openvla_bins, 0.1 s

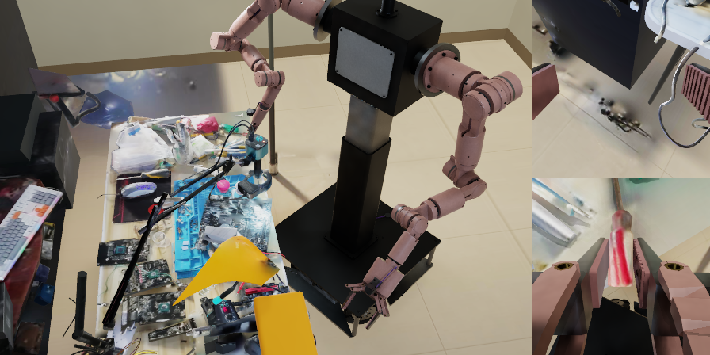R -65 -181 2345, -35 57 74, 36 -65 67, 18. L 256 410 1638, -54 84 9, -69 -50 52, 81. Base. Camera 1512, 0 -72 -69

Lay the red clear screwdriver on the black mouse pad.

128 128 128 128 128 128 15 128 128 128 128 128 128 255 128 128 128
